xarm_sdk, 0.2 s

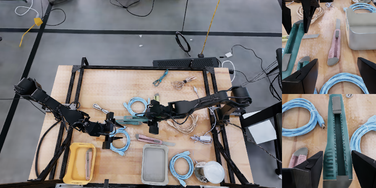R -28 -14 105, 3 68 -73, 100 -3 1, 35. L -114 107 145, -1 -85 -53, -100 1 -1, 47. Camera -295 4 1033, 41 1 -91, 2 -100 0
right.set_servo_cartesian([-28.4, -13.9, 105.4, 179.2, -43.1, 88.7])
right.set_gripper_position(375)
left.set_servo_cartesian([-114.0, 107.5, 144.8, -178.6, -57.9, -92.0])
left.set_gripper_position(502)

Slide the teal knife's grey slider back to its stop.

right.set_servo_cartesian([-41.8, -17.6, 106.5, 179.2, -43.1, 88.6])
right.set_gripper_position(0)
left.set_servo_cartesian([-113.8, 108.4, 141.9, -178.0, -57.3, -92.5])
left.set_gripper_position(514)
